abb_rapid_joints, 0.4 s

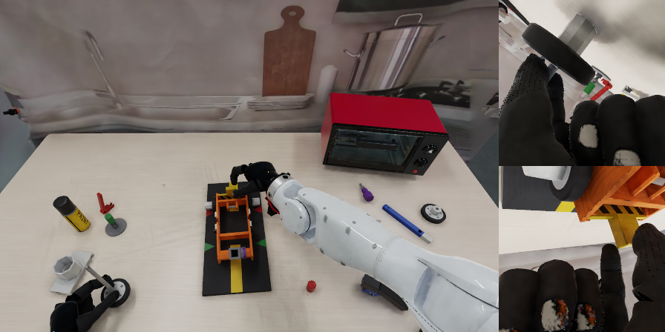R joints -47 -69 20 -59 -23 -1 -15, 567 40 104, -9 85 -52, -99 -10 0, 20, tips -3 -139 191, 4 -170 186, -4 -127 90, 6 -125 86, 10 -127 69. L joints 127 -67 -88 -87 31 -17 44, 311 312 62, 65 -72 -26, 74 67 0, 4, tips -11 153 184, -13 157 174, -11 134 94, -1 132 79, 10 126 67. Camera 93 -15 699, 68 1 -73, 0 -100 -2
T_ROB_R: MoveAbsJ [-46.7,-69.2,19.8,-59.4,-22.7,-1.1,-14.7], vmax, fine, tool0;
T_ROB_R: g_MoveTo 20.0;
T_ROB_R: Set_thumb [-2.8,-139.2,191.3];
T_ROB_R: Set_index [3.7,-169.6,185.6];
T_ROB_R: Set_middle [-3.8,-127.0,90.2];
T_ROB_R: Set_ring [6.4,-125.2,85.7];
T_ROB_R: Set_little [10.3,-126.7,69.3];
T_ROB_L: MoveAbsJ [126.7,-67.1,-88.5,-87.4,31.2,-17.4,44.0], vmax, fine, tool0;
T_ROB_L: g_MoveTo 3.8;
T_ROB_L: Set_thumb [-11.3,152.9,183.8];
T_ROB_L: Set_index [-12.7,157.4,173.7];
T_ROB_L: Set_middle [-11.0,133.8,94.4];
T_ROB_L: Set_ring [-1.4,131.8,79.4];
T_ROB_L: Set_little [9.8,125.8,67.1];

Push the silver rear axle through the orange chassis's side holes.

T_ROB_R: MoveAbsJ [-42.8,-64.8,17.3,-60.3,-27.2,-11.4,-14.0], vmax, fine, tool0;
T_ROB_R: g_MoveTo 16.8;
T_ROB_R: Set_thumb [-2.1,-139.7,191.0];
T_ROB_R: Set_index [4.1,-168.9,185.1];
T_ROB_L: MoveAbsJ [130.3,-63.8,-89.6,-97.2,36.0,-6.2,39.0], vmax, fine, tool0;
T_ROB_L: g_MoveTo 0.0;
